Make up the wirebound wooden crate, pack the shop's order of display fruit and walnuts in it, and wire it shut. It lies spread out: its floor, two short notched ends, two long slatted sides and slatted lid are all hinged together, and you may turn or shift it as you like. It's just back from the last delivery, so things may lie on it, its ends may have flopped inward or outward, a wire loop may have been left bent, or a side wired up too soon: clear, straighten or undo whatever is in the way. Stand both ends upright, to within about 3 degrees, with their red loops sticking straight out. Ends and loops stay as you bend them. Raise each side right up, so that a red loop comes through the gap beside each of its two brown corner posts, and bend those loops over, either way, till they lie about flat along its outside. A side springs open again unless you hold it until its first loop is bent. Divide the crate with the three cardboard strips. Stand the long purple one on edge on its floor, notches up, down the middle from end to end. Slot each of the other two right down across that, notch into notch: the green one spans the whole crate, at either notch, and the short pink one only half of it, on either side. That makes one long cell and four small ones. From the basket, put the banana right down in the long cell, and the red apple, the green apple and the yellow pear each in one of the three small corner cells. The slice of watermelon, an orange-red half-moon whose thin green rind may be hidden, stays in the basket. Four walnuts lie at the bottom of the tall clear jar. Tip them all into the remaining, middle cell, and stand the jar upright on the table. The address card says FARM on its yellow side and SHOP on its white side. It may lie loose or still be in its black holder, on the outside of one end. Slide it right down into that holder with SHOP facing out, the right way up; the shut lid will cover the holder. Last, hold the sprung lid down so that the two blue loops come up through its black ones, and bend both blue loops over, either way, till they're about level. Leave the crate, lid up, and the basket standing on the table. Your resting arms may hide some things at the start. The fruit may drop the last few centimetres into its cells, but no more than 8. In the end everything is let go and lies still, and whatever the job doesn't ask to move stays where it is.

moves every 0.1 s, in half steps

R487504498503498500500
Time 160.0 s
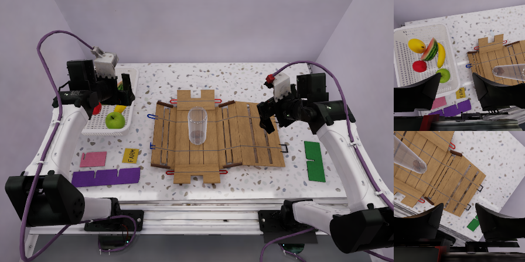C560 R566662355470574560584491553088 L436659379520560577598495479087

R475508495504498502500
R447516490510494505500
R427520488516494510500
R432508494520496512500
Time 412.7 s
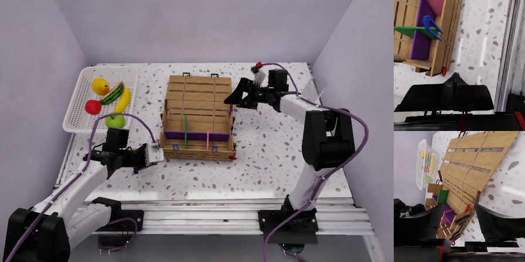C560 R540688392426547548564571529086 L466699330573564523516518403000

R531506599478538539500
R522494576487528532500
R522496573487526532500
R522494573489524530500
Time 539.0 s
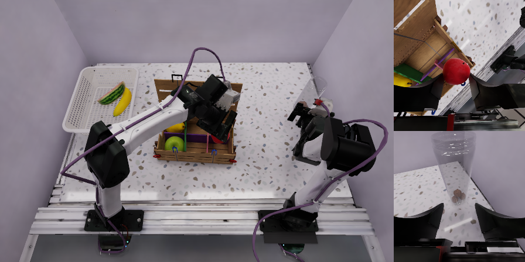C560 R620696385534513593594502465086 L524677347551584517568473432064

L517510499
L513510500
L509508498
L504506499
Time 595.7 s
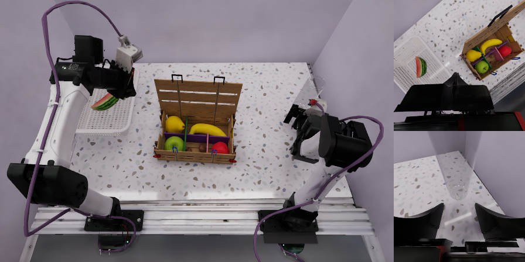C560 R617703385534522592594501465086 L451648373544570556579500438000

R505446493519500495500
R507446499519500495500
R508446504520500493500
R508448506518500493500
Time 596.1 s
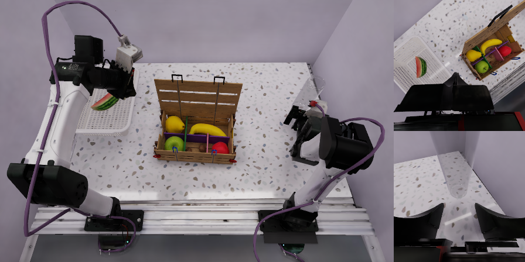C560 R617703384534522592594501465086 L451648373544570556579500438000

R508452506518500493500
R509452508518500493500
R509452508518500493500
R509454508516500494500
R509454508516500494500
R509454508516500494500
R509454508516500494500
R509454508516500494500
R509454508516500494500
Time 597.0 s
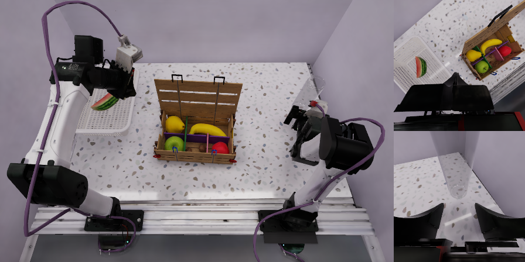C560 R617701384534520592594501465086 L451648373544570556579500438000

R508458506516500494500
R507468505512500495500
R504484502506498498500
R500496500
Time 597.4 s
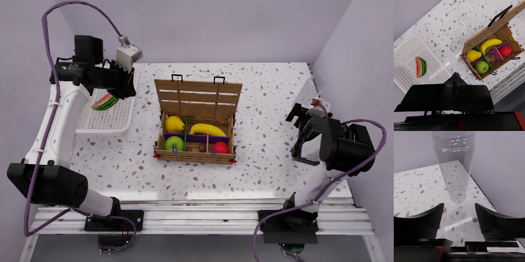C560 R618697385534514593594501465086 L451648373544570556579500438000

hold
hold
hold
R492498494498498501460 L510500505
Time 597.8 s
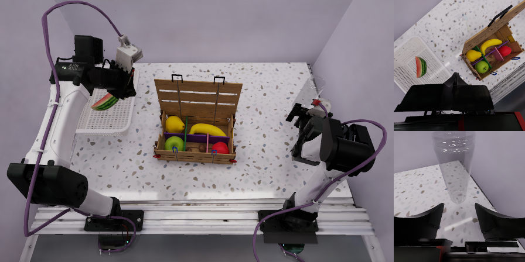C560 R618697385534514593594501466081 L451648373544570556579500438000

R486496486497498505460 L519500510502500499500
R466492469490494513460 L534498531
R447494456484492521460 L547498552504500499500
R430502444476488528460 L552498577
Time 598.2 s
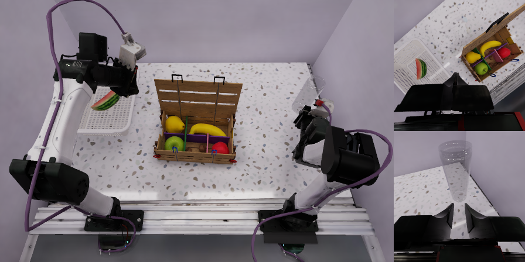C560 R615691380532514594594505467018 L455648376544570556578500438000

R419516438472488532470 L548502591
R417534439466486534493 L538502588
R416548435459488532500 L540500579
R416552432456490532500 L544500565
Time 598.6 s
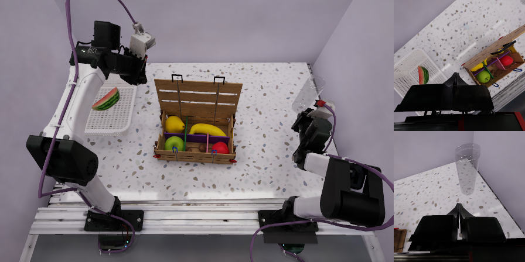C560 R605685373525521595595514472000 L460648388544570556578501438000

R415552427455490530500 L549498558
R416552422452492527500 L553500541
R419554419450494524500 L554506527
R420554418450496521500 L557510512
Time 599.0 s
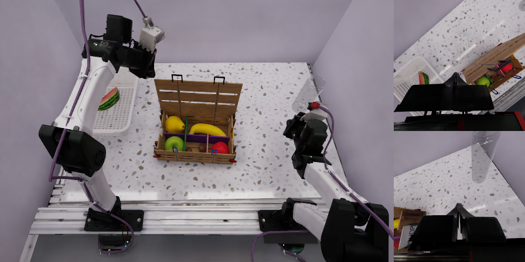C560 R591684364514534593595522478000 L467648393544569557578501437000

R447548437458500515500 L542506509
R454536442461504509500 L534504497
R452522443464504507500 L528504487500498497500
R440512438464502507500 L532506476
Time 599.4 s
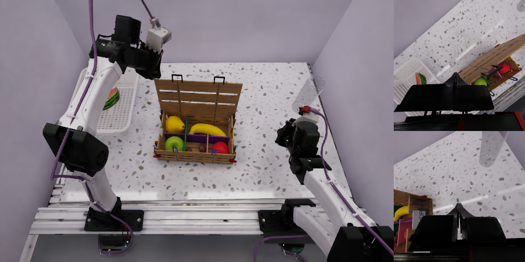C560 R583687357509546588594524477000 L471648392544570556578501438000

R432502435467502504500 L528506456503502497500
R438504432466506500500 L518498441506504498500
R444510430465508496500 L510490437507504496500
R449512430467508491500 L505490438510504494500
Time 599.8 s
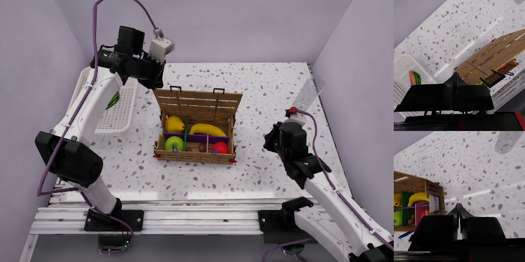C560 R568684348501555583595526482000 L473651383545571554577500436000

R453506432470510489500 L508500441510506494500
R458502438474512488500 L509512443509508495500
R457500440479512484500 L510520444506512495500
R460502443480512480500 L512526446508514494500
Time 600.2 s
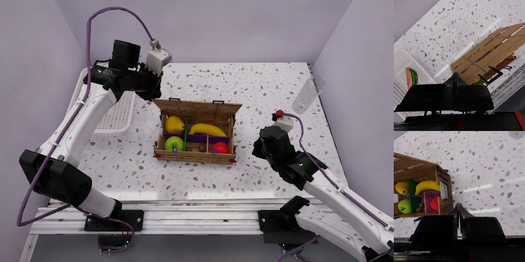C560 R555682340498562579596524483000 L472653373547569555576500434000

R465504446482512479500 L512528448508514494500
R464498452488512476500 L514536449508516494500
R463492453494512474500 L515538453510520494500
R467492457495510473500 L516540457509520495500
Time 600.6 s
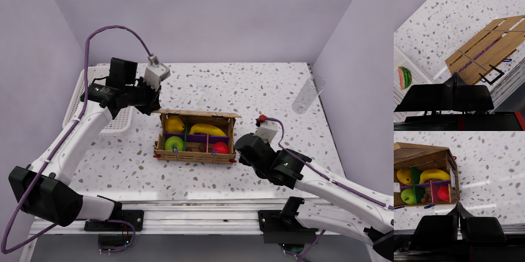C560 R543680332498566575597519485000 L471659365550568553573500431000

R465490459500508472500 L516546460509520495500
R466488463505508472500 L517550465509522492500
R470486468510506471500 L515552469509520492500
R464484467512502471500 L517554473508522494500
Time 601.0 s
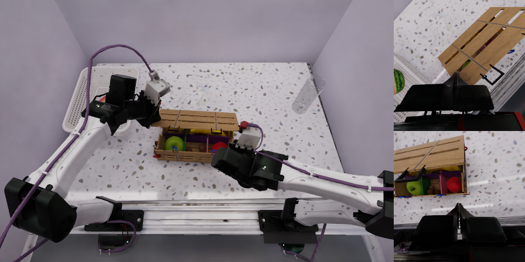C560 R532678325500567575598514488000 L471667359555566551568500427000

R464482470517500470500 L515554477508520494500
R468480475518498472500 L514550483508520494500
R462480477518494472500 L514558483505518493500
R462480480518494472500 L512558487505518493500
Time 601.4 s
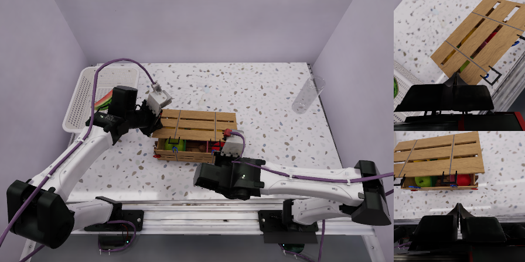C560 R522676319499564577599511493000 L472675356559564548563501422000

R468480487507492474500 L509558489505516493500
R476486494498492476500 L506556492503514495500
R501494507481494477500 L506548495503510495500
R515504511465494477500 L506544495502508496500
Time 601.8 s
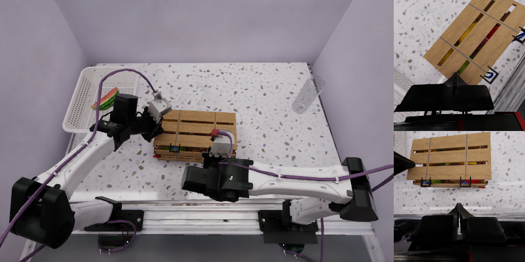C560 R515672318496566575599512496000 L472682355563562547559501419000

R523516515452494475500 L506536498500506497500
R523522509444490474500 L504530499
R521526500440488475500 L506524500
R520528493437486478500 L506522500
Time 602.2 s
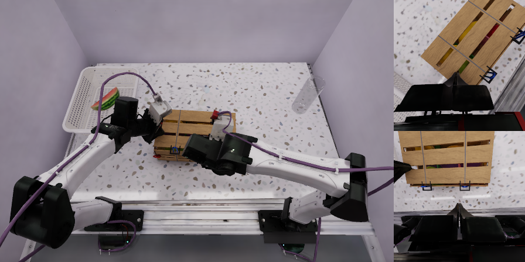C560 R515672323496581558599510492000 L473684354563562547559501419000

R521528490435484479500 L504520499
R521528488434484480500 L504520499
R522526486432484481500 L504520499
R523524483432484481500 L504518499
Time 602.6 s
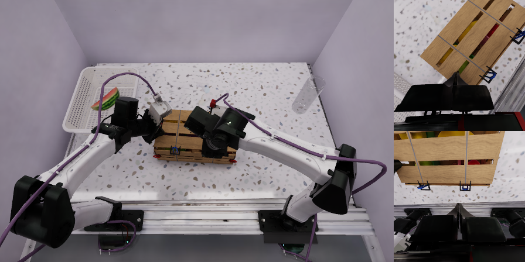C560 R515673327495594535599508492000 L473684354563562547559501419000

R524526482438484482500 L503518500
R523526481442484484500 L503518500
R523526478455486483500 L503518500
R524526479466488484500 L504518499
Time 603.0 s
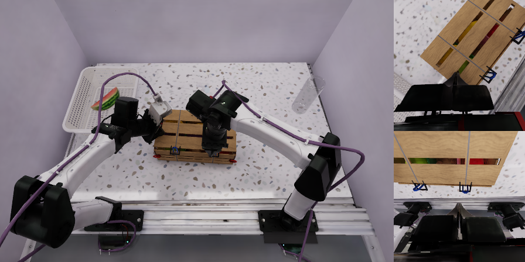C560 R515675328494599514600507493000 L473684354563562546558501419000

R523522478474490485500 L504518499
R521520482481492484500 L503516500
R522524486484494484500 L503512500
R522524489486494483500 L503512500
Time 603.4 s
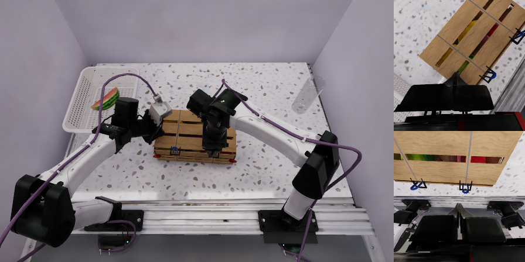C560 R515676327493599510600507495000 L473685354564562546558501419000

R522524489486494483500 L503512500
R522524489487494482500 L503512500
R521522488489494483500 L503512500
R521520488489496483500 L503512500
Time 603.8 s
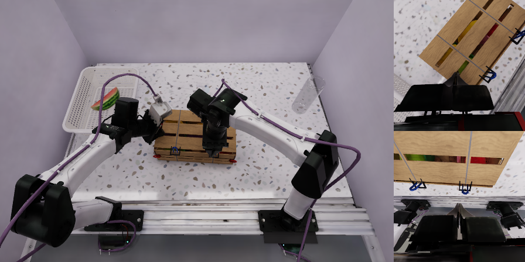C560 R515676328494599510600507496000 L473685354564562546558501418000

R521520488489496483500 L503510500
R521520488489496483500 L503510500
R521520488489496483500 L502510499
R521520488489496483500 L502510499
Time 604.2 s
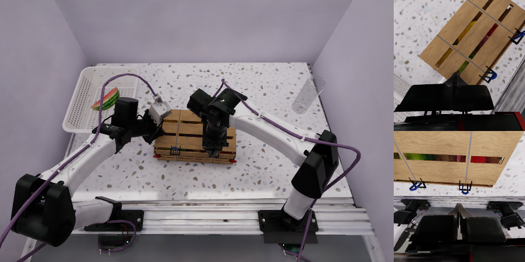C560 R515677328494599510600507496000 L473685355564561546558501418000

R521520488489496483500 L503510497
R519518489490496485500 L503510497
R518510490493498488500 L503510497
R513500494496498493500 L503510497
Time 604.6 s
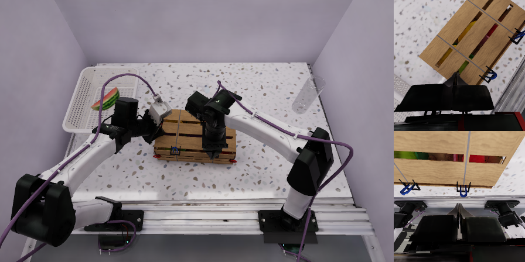C560 R516679327498600506600502497000 L473685355564561546558501418000

R510496497 L503510497
R509496498 L503510497
R507496499 L503510497
R507496499 L503510497
R507496499 L502510499
R507496499 L503510497
R507496499 L503510497
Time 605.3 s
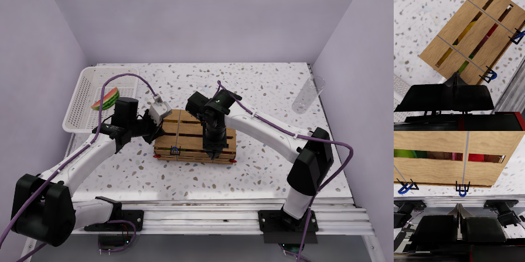C560 R517679327499600505600501498000 L473685355564561546558501418000

R504496499 L503510497
R503496500 L503510497
R501496502 L503510497
L503510497
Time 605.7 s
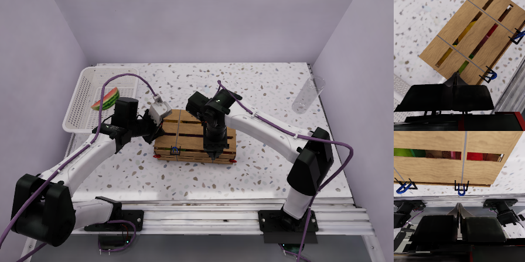C560 R518679326500600504600500498000 L473685355564561546558501418000

L503510497
L503510497
L503510497
L503510497
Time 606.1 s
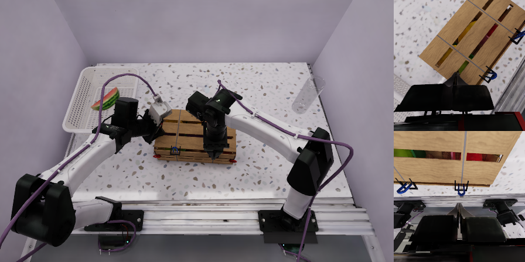C560 R518679326500600505600500498000 L473685355564561546558501418000

L503510497
L503510497
R500502503 L503510497
R501502507 L503510497
R503506513 L503510497
R505510522 L503510497
R506514529 L503510497
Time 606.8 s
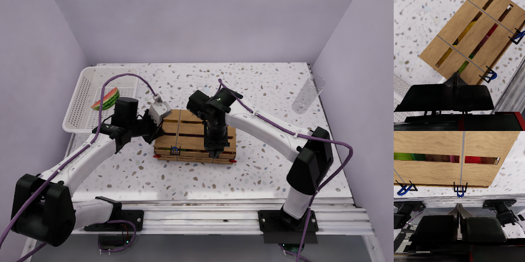C560 R518679328501600505600499497000 L473685355564561546558501418000

R506516535 L503510497
R502516537 L503510497
R500514537 L503510497
R497512537 L503510497
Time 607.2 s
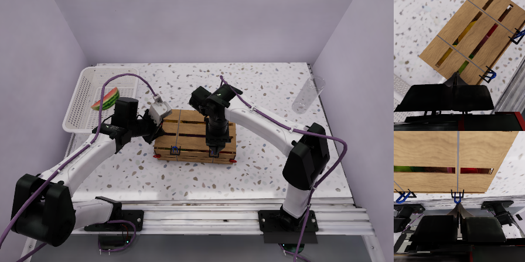C560 R520681332502600504600498497000 L473685355564561546558501418000

R495512538 L503510497
R495514538 L503510497
R495516541 L503510497
R495518538 L503510497
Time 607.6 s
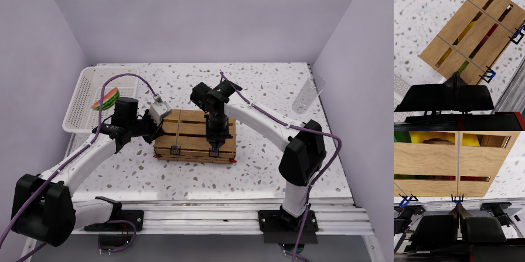C560 R521682336502600503600498497000 L473685355564561546558501418000

R494518536 L503510497
R494516536 L503510497
R493518538 L503510497
R492518540505500503500 L503510497
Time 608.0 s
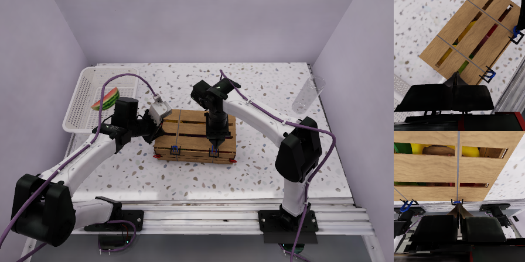C560 R521683338503600502600497497000 L473685355564561546558501418000

R492520540505500503500 L503510497
R494520542505500503500 L503510497
R494518542505500503500 L503510497
R494514536507500505500 L503510497
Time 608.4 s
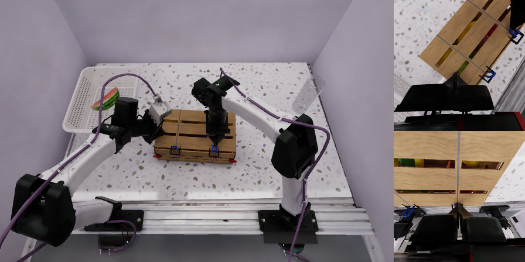C560 R521685343503600502600497497000 L473685355564561546558501418000

R493510532505500503500 L503510497
R493496519505500503500 L503510497
R493484511 L503510497
R494468490 L503510497
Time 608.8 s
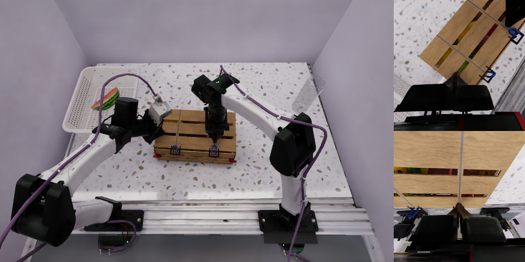C560 R520684346502600505600499497000 L473685355564561546558501418000

R495458470 L503510497
R497460453 L503510497
R497462447 L503510497
R494460450 L503510497
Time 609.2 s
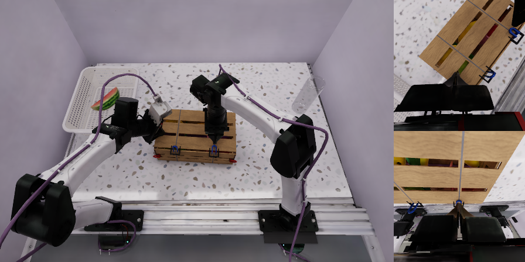C560 R520682342502600504600498498000 L473685355564561546558501418000

R498464454 L503510497
R502474462 L503510497
R504484465 L503510497
R502486465 L503510497
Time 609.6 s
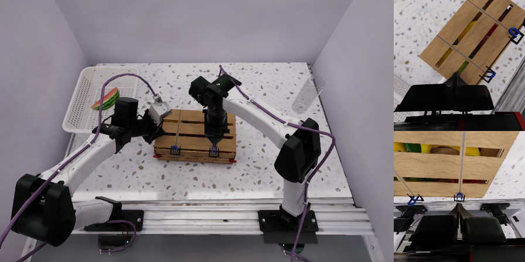C560 R519679339502600505600498498000 L473685355564561546558501418000

R502486465 L503510497
R502482465 L503510497
R501482470 L503510497
R502484475 L503510497
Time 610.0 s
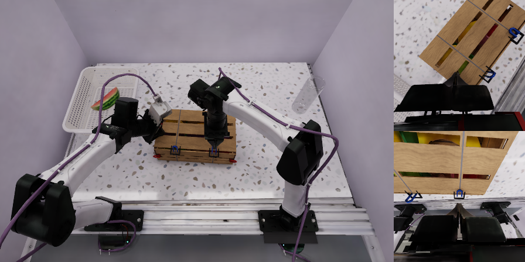C560 R519678336502600505600498498000 L473685355564561546558501418000

R503488479 L503510497
R503490482 L503510497
R503490482 L503510497
R501488483 L503510497
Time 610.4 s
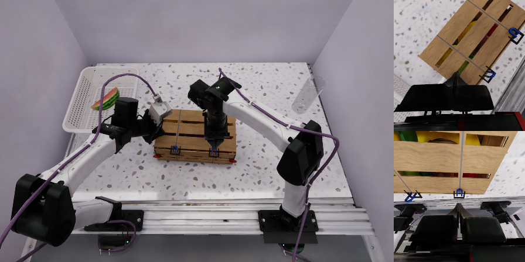C560 R519678335502600504600498497000 L473685355564561546558501418000

R503488485 L503510497
R503488485 L503510497
R503488485 L503510497
R503488485 L503510497
R503488485 L503510497
R501488486 L503510497
R501492492 L503510497
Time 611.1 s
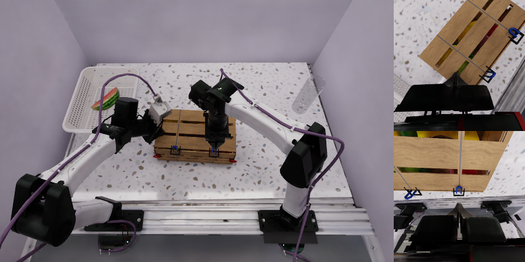C560 R519676334501600506600499497000 L473685355564561546558501418000

R499498496 L503510497
R500504497 L503510497
R500506497 L503510497
R502506499 L502510496
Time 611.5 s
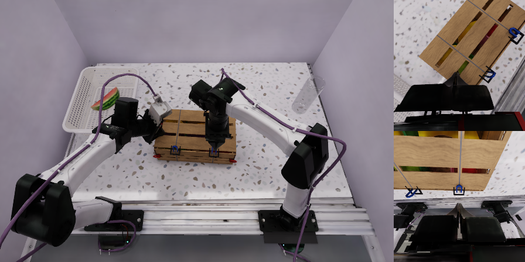C560 R519676334501600506600500496000 L473685355564561546558501418000

R502506499 L503510497
R500504500 L503510497
R499504498 L502510496
L503510497
R500504500 L503510497
R500504500 L503510497
R500504500 L503510497
R500504500 L503510497
R500504500 L503510497
L503510497
L503510497
R503502497503496500540 L503502497
R507500496507494502540 L503494497
R519492495515488506540 L502474496
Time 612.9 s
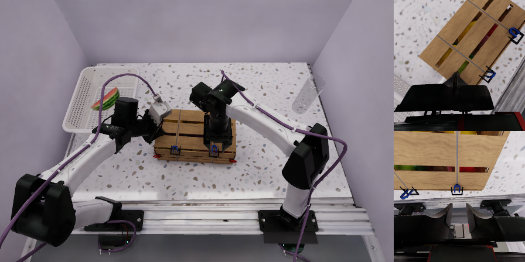C560 R521677332503600505600497497039 L473685355564561546558501418000

R526480494527482511540 L503454495
R533470496540474516540 L505436490488496502500
R536464499548470517533 L508420488484492503500
R537466503554466517510 L509428474470486505500
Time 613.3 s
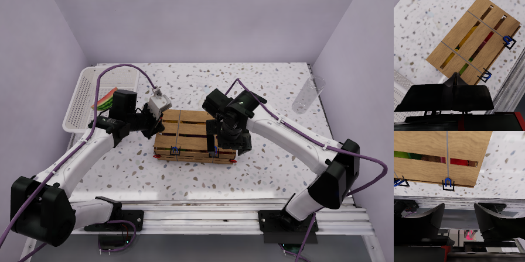C560 R529674327496598519600503506084 L474676356564561546558500419000

R535468510557466515505 L508448460457480508500
R536470512558468514500 L509472445447474511500
R533468514560470512500 L505488438439468515500
R534466516560472512500 L503494435437464519500
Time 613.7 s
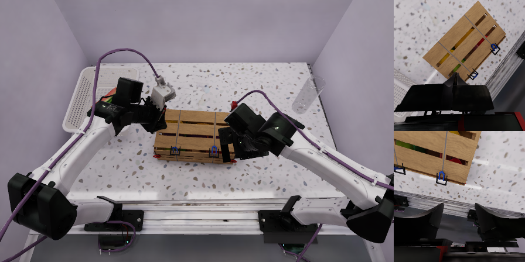C560 R538670324486590541598506520086 L477669352559571539565487425000

R536462514562474511500 L501492436439462520500
R536460514562476508500 L501494436443460522500
R534458513562478508500 L500496435445458525500
R529460515555482506500 L499500433449456530500
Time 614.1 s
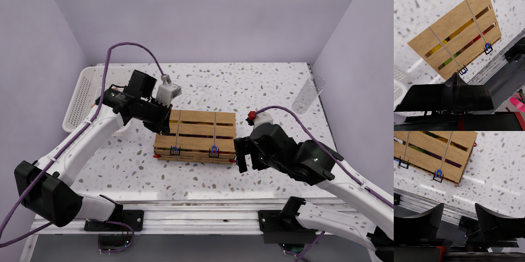C560 R546666321476576560595505532086 L480668346548583528576476440000

R523466518548488504500 L498500436452456533500
R508470522535492502500 L497506437454454536500
R497478524526494499500 L496508436458454538500
R489482525517496499500 L493514436462452542500
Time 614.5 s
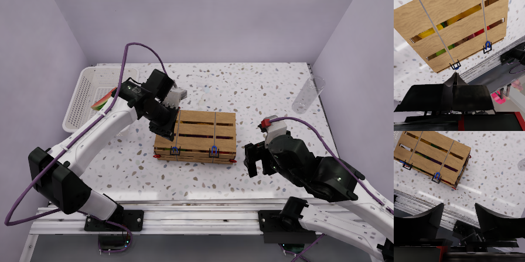C560 R551663321472566570593501536086 L483670339533593517588476458000

R485486523513498500500 L493516436468452545500
R484488521511498501500 L492518444475454545500
R483488520510498502500 L488518452481458542500
R483488520508498504500 L483512462487466534500
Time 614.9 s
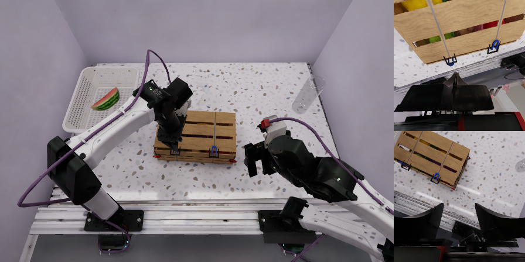C560 R551664321472565571593500536086 L486675332515598508596487476000

R481488518507498502500 L482508473492472531500
R481488518507498502500 L483504480495478525500
R481488518507496502500 L486504483497482521500
R483486517508498504500 L485506489497486518500
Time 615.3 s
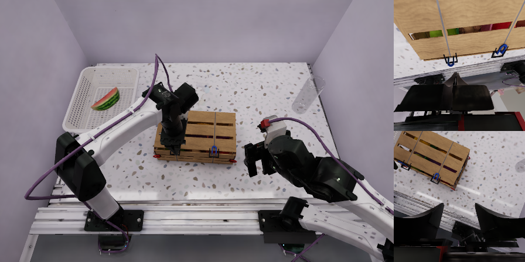C560 R551664321472565571593500536086 L486677331508600506599493485000

R483486517508498504500 L484504493500490516500
R481486518508498504500 L482502494499494514500
R481488518508498504500 L482502494500496513500
R481488518508498504500 L483502496500496513500
